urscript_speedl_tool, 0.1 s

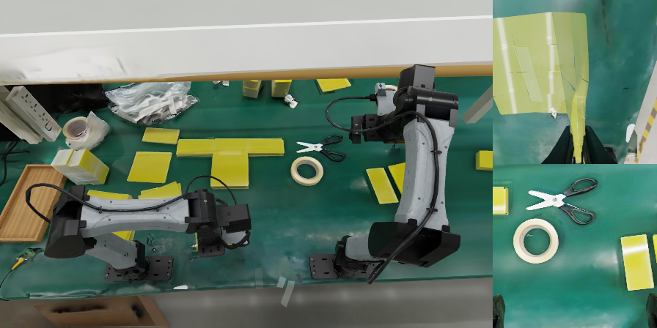R 320 581 447, -3 89 45, 100 3 0, 98. L -107 771 212, -4 100 1, 12 2 -99, 8. Camera 894, -1 85 53, 100 2 0

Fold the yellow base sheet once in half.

speedl(in_tool([0.000, 0.000, 0.000, 0.00, 0.00, 0.00]), a=5) # right
rq_move(0) # right
speedl(in_tool([0.001, -0.125, 0.001, -0.03, 0.02, -0.02]), a=5) # left
rq_move(255) # left
